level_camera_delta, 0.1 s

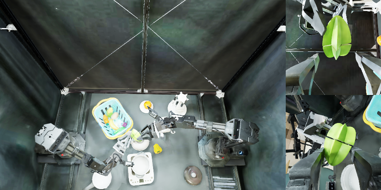R 1 985 249, -93 26 -27, 4 78 62, 44. L -43 986 264, 64 -11 76, 7 99 8, 67. Camera 1247, 2 89 45, 100 -2 0

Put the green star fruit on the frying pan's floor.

R500500500500500500494 L510498506501501501501
